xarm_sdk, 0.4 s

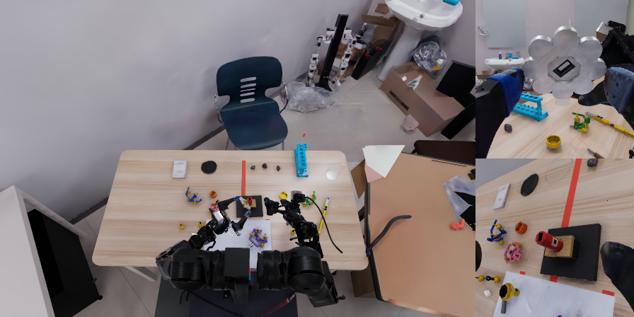R 324 -117 182, 76 51 -40, 19 -77 -61, 87. L 279 7 235, 50 -76 43, -83 -55 -1, 63. Camera -139 9 1249, 53 2 -85, 1 -100 -2
right.set_servo_cartesian([324.0, -116.8, 182.5, -123.5, -43.0, -32.1])
right.set_gripper_position(814)
left.set_servo_cartesian([279.3, 7.2, 235.2, -2.0, -64.6, 125.5])
left.set_gripper_position(588)

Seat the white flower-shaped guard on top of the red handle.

right.set_servo_cartesian([291.6, -82.8, 213.6, -111.8, -35.9, -34.7])
right.set_gripper_position(819)
left.set_servo_cartesian([280.0, 7.9, 235.5, -2.1, -64.6, 125.8])
left.set_gripper_position(203)
